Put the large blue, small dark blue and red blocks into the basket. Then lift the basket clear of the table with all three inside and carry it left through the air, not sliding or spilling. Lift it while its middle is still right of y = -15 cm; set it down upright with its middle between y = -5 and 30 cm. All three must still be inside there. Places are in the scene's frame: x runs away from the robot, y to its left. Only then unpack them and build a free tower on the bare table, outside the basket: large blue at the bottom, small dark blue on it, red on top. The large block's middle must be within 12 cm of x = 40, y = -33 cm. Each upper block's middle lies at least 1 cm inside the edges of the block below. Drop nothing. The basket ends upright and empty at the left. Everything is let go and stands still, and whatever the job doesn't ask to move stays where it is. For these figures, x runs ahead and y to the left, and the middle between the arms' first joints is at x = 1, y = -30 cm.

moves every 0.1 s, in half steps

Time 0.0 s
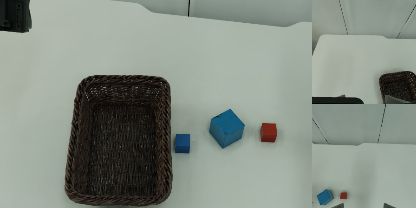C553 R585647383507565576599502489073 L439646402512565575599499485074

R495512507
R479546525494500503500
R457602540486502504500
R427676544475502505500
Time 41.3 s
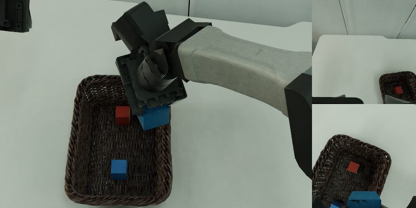C553 R496689387482587547594501535047 L439646402512565575599499485074

R427492480502542502490
R433506479502546500490
R454536488502548500490
R472558500502548502490
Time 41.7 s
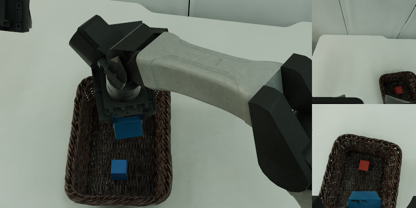C553 R486692383493588548599500516047 L439646402512565575599499485074

R489572510504540501490
R494570513504530501490
R493550511506518503490
R500548502504510499490
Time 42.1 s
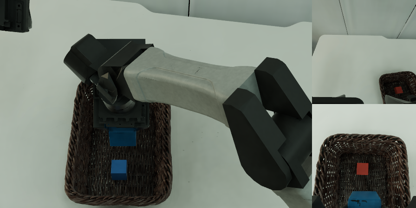C553 R483701386498586550600502500047 L439646402512565575599499485074

R505548495
R509554491
R510550486497500494490
R510544486497500494490
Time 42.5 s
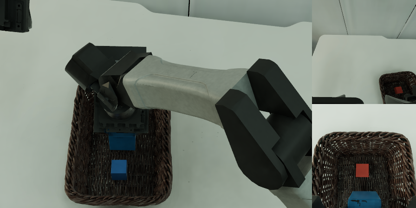C553 R484706386499586550600502499047 L439646402512565575599499485074

R509538489
R507534489
R505530491
R501528496
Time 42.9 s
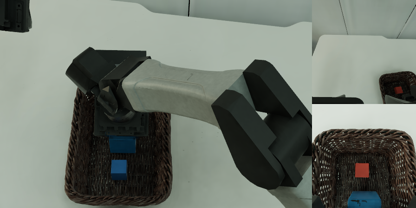C553 R484709386499587550600501499047 L439646402512565575599499485074

R496524501
R491518505
R489504506
R490498503
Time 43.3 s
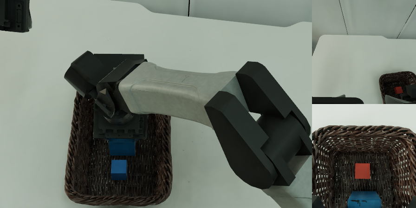C553 R483711386500587549600500499047 L439646402512565575599499485074

R494500501
R496500501
R496500501
R496500501
R496500501
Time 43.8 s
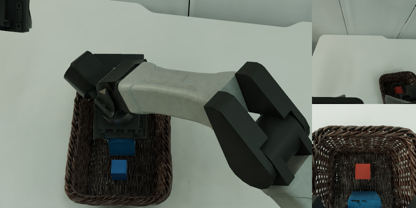C553 R483711387500587549600500499047 L439646402512565575599499485074

hold
hold
hold
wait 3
R500500500500500500527 L500500500500500500476
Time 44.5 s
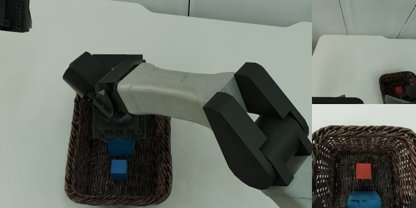C553 R483711386501587550600500499047 L439646402512565575599499485067

R500500500500500500527 L500500500500500500476
R493486505503500504526 L500500500500500500490
R487474510505500505505 L500500500500500500508
R482450515507500509500
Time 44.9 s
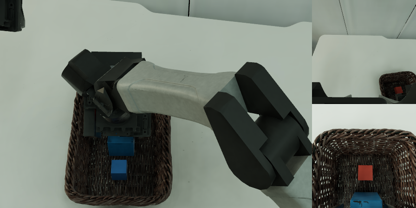C553 R481710388499586551600501499074 L439646402512565575599499485050

R478428517510500511500
R495416505505500507500
R509404493503500504500
R533408477498500500500
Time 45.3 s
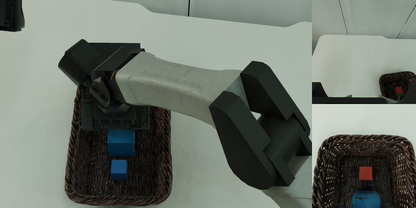C553 R482704387501587550600499499074 L439646402512565575599499485049

R547406473500500500500
R562414469500500500500
R584438462497500494500
R596462465495500495500
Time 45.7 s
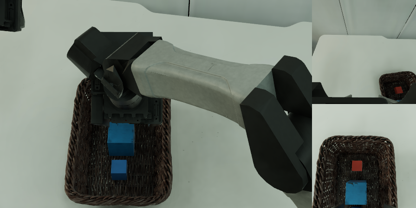C553 R489694382501587550600499499074 L439646402512565575599499485049

R603476470497500494500
R606474482 L503514495496500499500
R605468484504500501500 L509526491494500497500
R603464484505498503500 L515554480485500492500
